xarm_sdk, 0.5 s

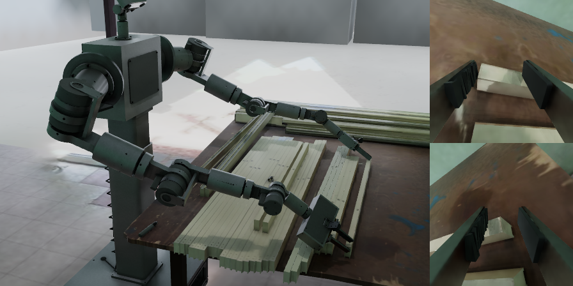R 886 -251 57, 79 14 -59, -17 -89 -43, 33. L 906 596 54, 83 -12 -54, 4 -96 28, 51. Camera 942 -1676 909, -32 88 -34, 94 34 0
right.set_servo_cartesian([886.2, -250.9, 57.4, -144.1, -42.9, -36.9])
right.set_gripper_position(294)
left.set_servo_cartesian([905.8, 596.1, 53.8, 152.6, -52.6, 25.0])
left.set_gripper_position(455)

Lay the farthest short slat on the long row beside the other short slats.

right.set_servo_cartesian([886.7, -243.6, 54.5, -144.2, -42.9, -36.9])
right.set_gripper_position(288)
left.set_servo_cartesian([906.4, 582.7, 54.3, 152.1, -51.5, 25.4])
left.set_gripper_position(424)
